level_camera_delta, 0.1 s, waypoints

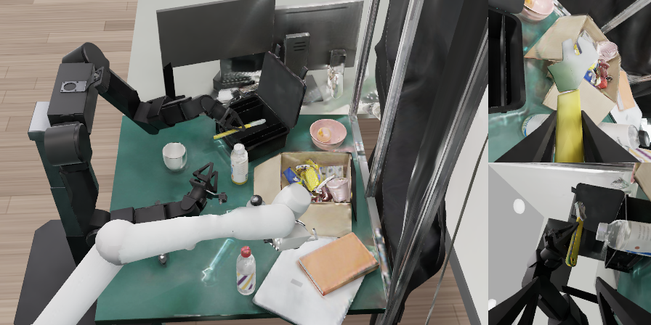R -111 1569 1475, 45 -28 85, 23 95 20, 59. L -10 1537 1657, 79 58 -18, 27 -60 -75, 25. Camera 1769, 0 72 69, 100 0 0

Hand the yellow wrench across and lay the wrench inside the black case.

R504503498490501499501 L508515519508489507487
